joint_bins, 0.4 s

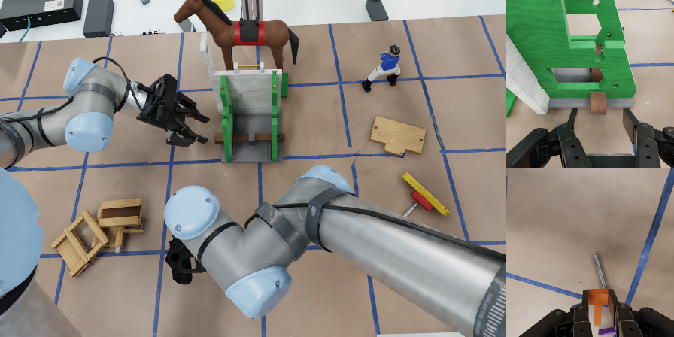R joints 133 -73 112 -118 -91 -60, 262 44 61, -14 -14 -98, 96 23 -17, 25. L joints -83 -121 -102 -56 46 103, 608 135 70, -2 -71 -70, -100 3 1, 56. Camera 175 -20 791, 40 4 -91, -2 -100 -5

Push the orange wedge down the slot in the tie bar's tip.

69 140 108 171 181 54 0 128 128 128 128 128 128 163
